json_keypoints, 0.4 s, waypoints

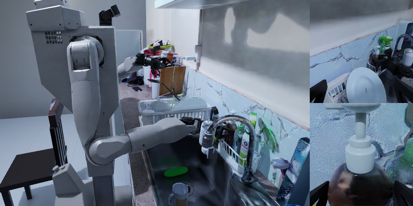R 675 -330 352, 98 -19 -8, -19 -98 0, 84. L 438 49 609, 73 -67 -10, -68 -73 -1, 89. Camera 168 -1190 826, 14 93 -34, 99 -15 0
{"right": {"points": [558.1, -307.0, 361.7, 685.3, -278.9, 351.6, 665.7, -380.6, 352.1]}, "left": {"points": [350.6, 130.1, 621.3, 401.3, 9.1, 608.5, 475.2, 89.1, 609.1]}}

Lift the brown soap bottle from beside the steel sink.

{"right": {"points": [558.5, -304.6, 360.8, 681.0, -300.2, 350.5, 671.0, -353.1, 350.6]}, "left": {"points": [349.4, 128.8, 619.2, 400.0, 7.5, 606.6, 474.5, 88.4, 607.5]}}
